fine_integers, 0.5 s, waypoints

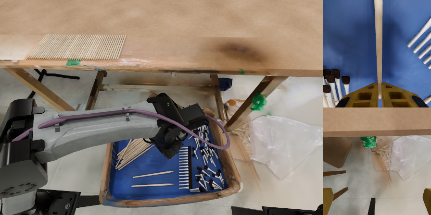R 281 -451 309, 50 -2 -86, -3 -100 1, 94. L 196 13 31, 0 1 -100, -71 -71 -1, 3. Camera 50 1 547, 52 6 -85, 7 -100 -4
28069,-45132,30878,30185,-504,8143,9433,19611,1335,3062,-28934,12032,0,251

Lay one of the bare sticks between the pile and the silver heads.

28061,-45126,30879,30188,-502,8140,9440,20123,969,1202,-29419,10854,46,0
